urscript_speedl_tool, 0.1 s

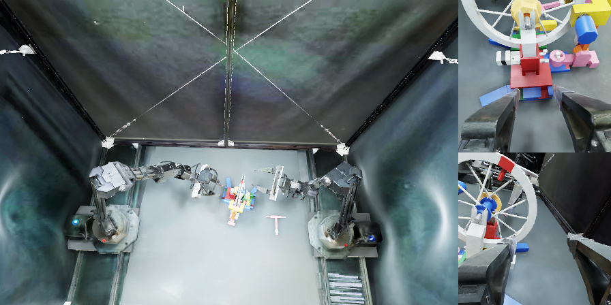R 145 1147 418, -97 0 25, 24 -31 92, 56. L -15 1193 377, 83 51 -23, -28 1 -96, 39. Camera 1269, 2 90 43, 100 -3 0

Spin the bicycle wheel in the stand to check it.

speedl(in_tool([0.001, 0.003, -0.011, 0.00, 0.00, 0.00]), a=5) # right
rq_move(17) # right
speedl(in_tool([-0.010, -0.002, -0.013, 0.00, 0.00, 0.00]), a=5) # left
rq_move(85) # left
